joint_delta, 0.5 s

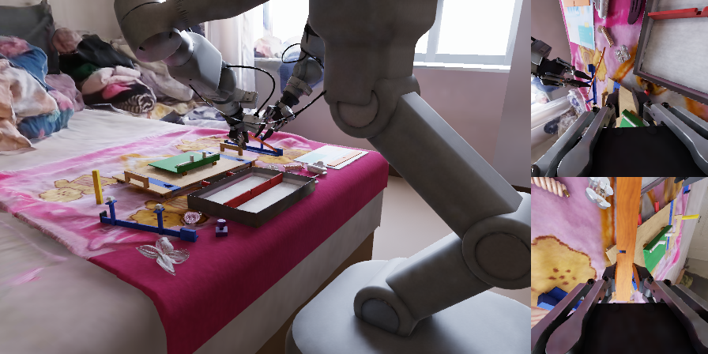R joints -140 -61 35 86 -4 14 32, 482 -182 98, 30 61 -73, 29 67 68, 29. L joints 7 -43 63 -105 37 -4 28, 407 -19 119, 28 -61 -74, -24 71 -67, 22. Camera -461 948 466, 59 -73 -33, -78 -63 0

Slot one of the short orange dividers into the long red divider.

R450472548415420510572486 L474475521526607458461501
